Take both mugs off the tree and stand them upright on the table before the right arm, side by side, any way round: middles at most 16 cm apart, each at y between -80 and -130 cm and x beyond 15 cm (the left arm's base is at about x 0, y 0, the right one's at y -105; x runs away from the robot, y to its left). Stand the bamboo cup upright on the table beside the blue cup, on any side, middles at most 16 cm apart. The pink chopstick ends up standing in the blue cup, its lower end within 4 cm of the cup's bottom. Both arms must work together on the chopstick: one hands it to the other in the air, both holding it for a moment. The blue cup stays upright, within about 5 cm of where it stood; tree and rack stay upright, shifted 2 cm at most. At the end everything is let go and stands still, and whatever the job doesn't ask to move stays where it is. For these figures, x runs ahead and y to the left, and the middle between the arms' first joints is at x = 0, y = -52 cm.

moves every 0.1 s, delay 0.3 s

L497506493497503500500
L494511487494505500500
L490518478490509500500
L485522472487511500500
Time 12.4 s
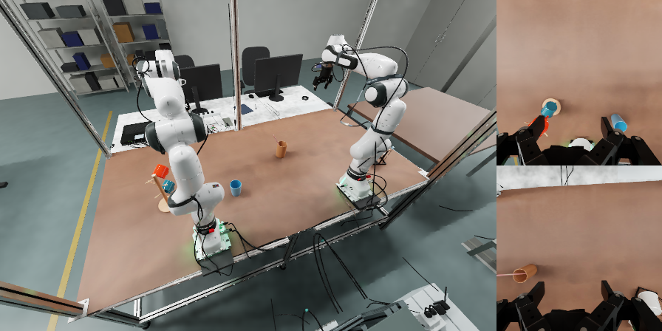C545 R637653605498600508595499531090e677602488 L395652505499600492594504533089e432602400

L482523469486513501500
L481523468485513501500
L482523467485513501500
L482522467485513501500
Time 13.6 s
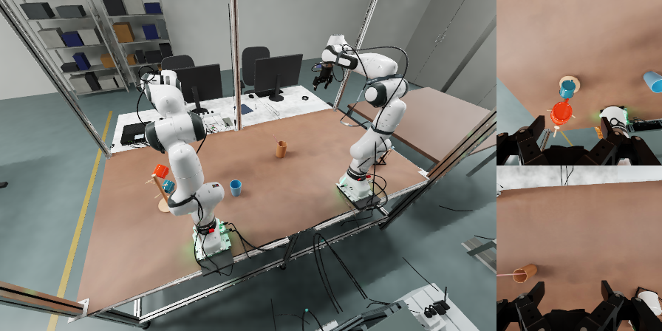C545 R637653605498600508595499531090e677602488 L384673482492590457600507497089e430603403

L482520466485514500500
L483519468485513500500
L486513475489510501500
L487511479491509501500
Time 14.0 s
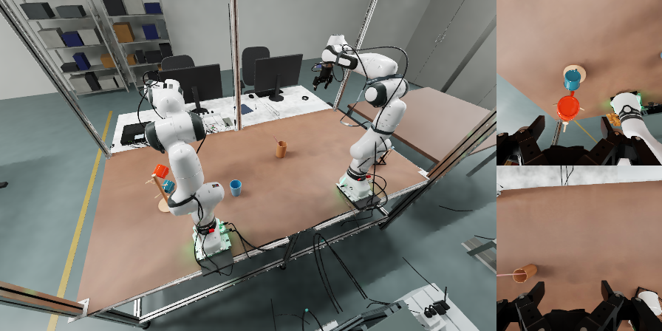C545 R637653605498600508595499531090e677602488 L380680473486583446599506484089e430603403

L487509482492509501500
L487508484493509501500
L488507486494508501500
L490505490495507502500
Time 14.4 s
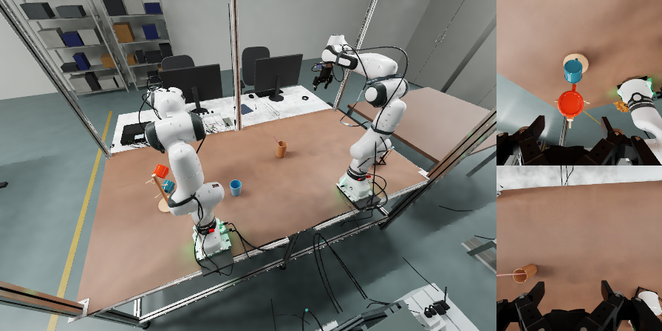C545 R637653605498600508595499531090e677602488 L377685466483577438597502476089e430603403

L490504491496506502500
L490503492496506502500
L491503492496506501500
L491503492496507501500
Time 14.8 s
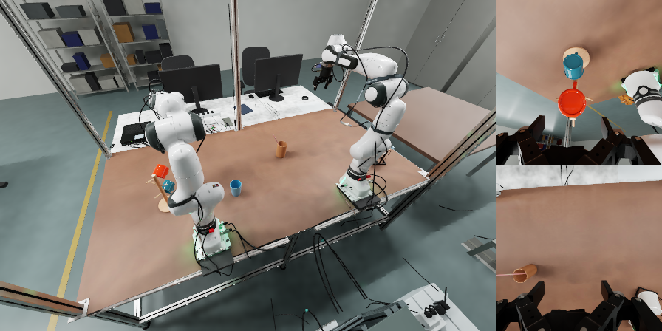C545 R637653605498600508595499531090e677602488 L376688463480573435596501471089e430603403

L491503493497506501500
L492501495498505502500
L493499497498504502500
L494498498499504502500
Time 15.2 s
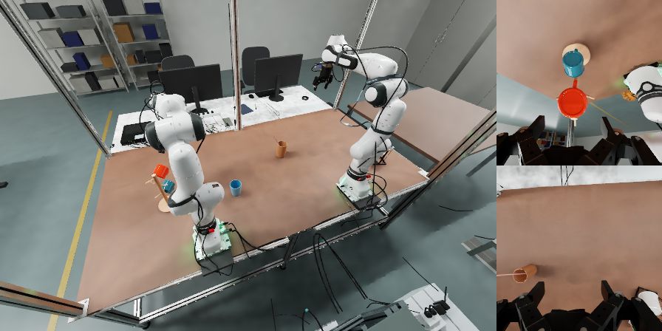C545 R637653605498600508595499531090e677602488 L375689461478571433595499468089e430603403

L494497499499504502500
L494497499499504502500
L496497499499503501500
L498498499
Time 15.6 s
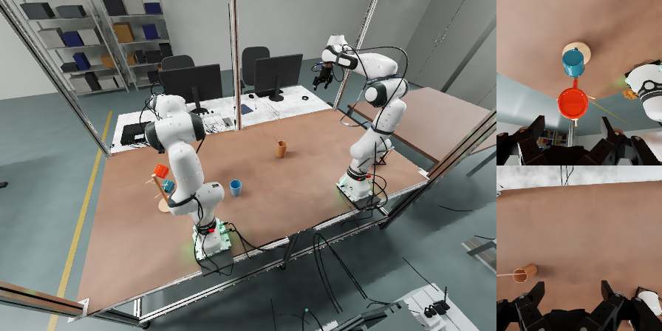C545 R637653605498600508595499531090e677602488 L374690461477571433594500467089e430603403

hold
hold
hold
hold
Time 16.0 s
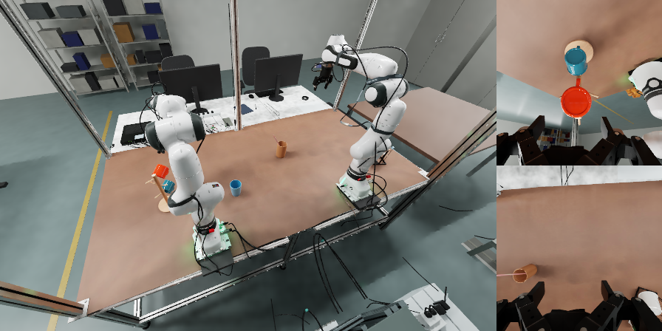C545 R637653605498600508595499531090e677602488 L373689461475570433594500465089e430603403

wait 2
L498505493501499500500
L496510488502499499500
L493517481503499499500
L492522475503498498500
L491524472
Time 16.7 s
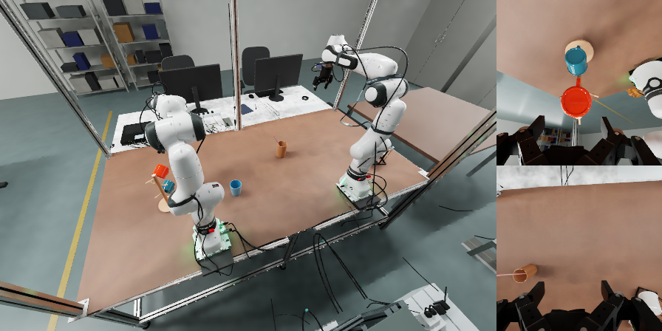C545 R637653605498600508595499531090e677602488 L373690460474570433593500464089e430603402

L491525471
L492525472
L492525474
L493521477
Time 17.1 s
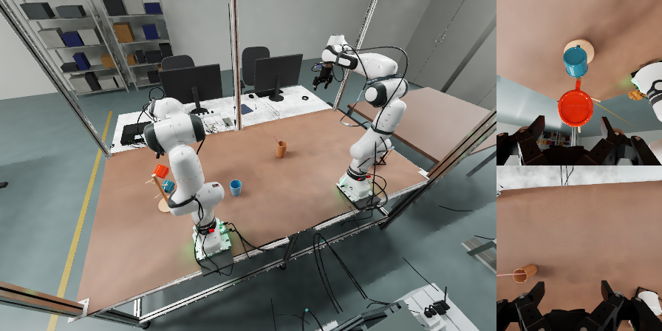C545 R637653605498600508595499531090e677602488 L370697453476572434594500465089e431602398

L494518481
L495510487
L497504493
L498500497
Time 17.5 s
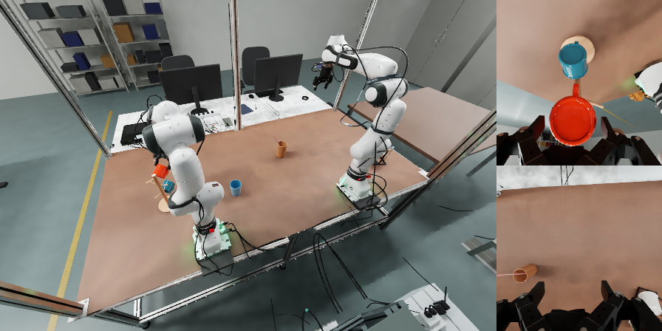C545 R637653605498600508595499531090e677602488 L368704447476572434594499465089e431601396

L498498499
L498498499
L498498499
L498499499
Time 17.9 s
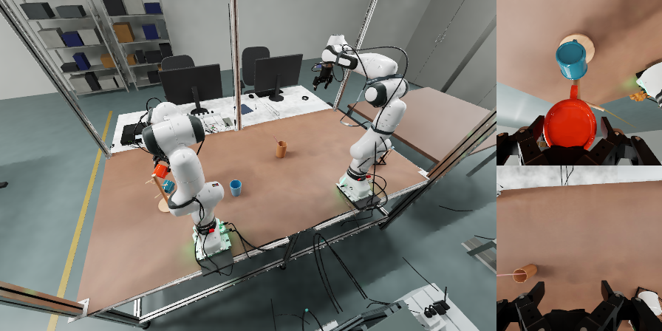C545 R637653605498600508595499531090e677602488 L368706445476572435594499465089e431601395

hold
L500501500500499501460
L500501501500500501460
L501501501500500501460
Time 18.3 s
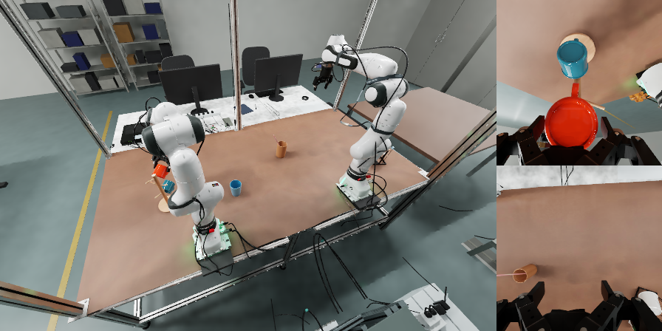C545 R637653605498600508595499531090e677602488 L367705444477572435594499466089e431601394

L501501501500500501460
L503495507500500501460
L505489514500500500460
L508482522
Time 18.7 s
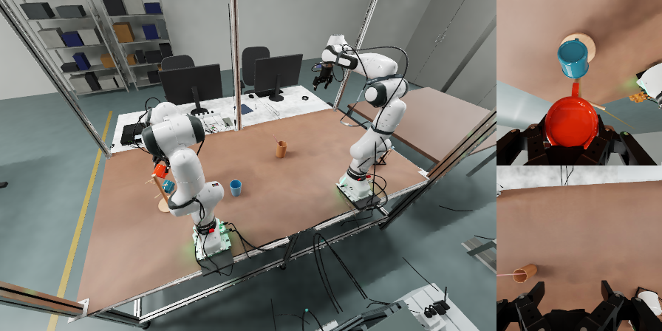C545 R637653605498600508595499531090e677602488 L367705444477572435594500466072e431601394

L510475528
L513471532
L515471534498498498490
R493502495499500503460 L518475535497497497490
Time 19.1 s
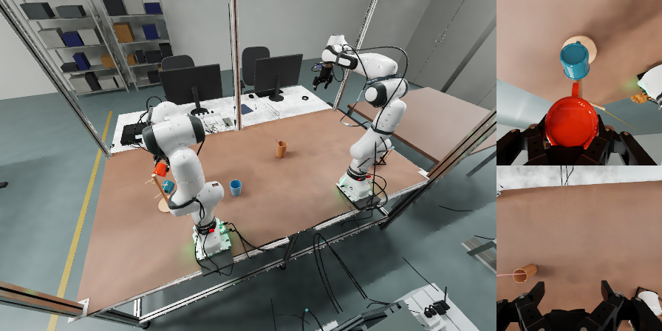C545 R637653605498600508595499531090e677602488 L368703448474573436593502464072e432601395

R485505490498500505460 L521479536497495496490
R477507484498500509460 L532487535496490494490
R471508479497501511471 L541493535495485493490
R475506481498501509486 L537498529495485493490
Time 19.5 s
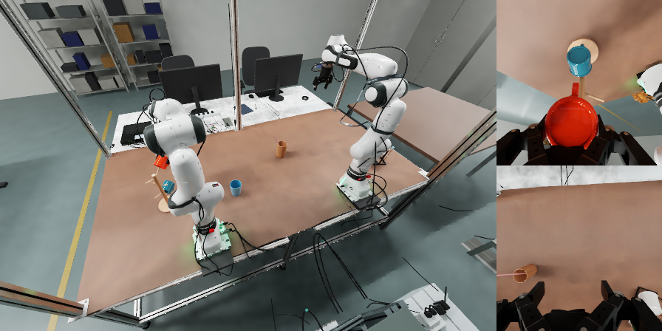C545 R637653605497600508595500531083e677602488 L370694455472572437593504463072e432602397

R475505477498501510500 L539502528494484492490
R472504474499502511500 L543504527494482492490
R468505470498502513500 L546503527494481491490
R467505468498503513500 L547502527494481492490
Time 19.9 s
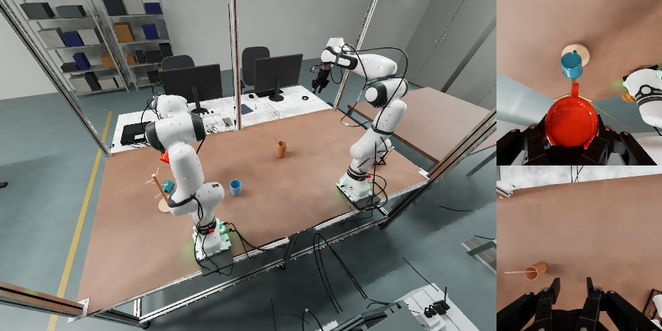C545 R630656602490599504595508531046e677602487 L378691462479571433596502472072e430604404

R467506467498503513500 L546501527494482492490
R467506467497503513500 L546501527494482492490
R468507467497503513500 L546501527494482492490
R468507468497503514500 L547500527494482492490
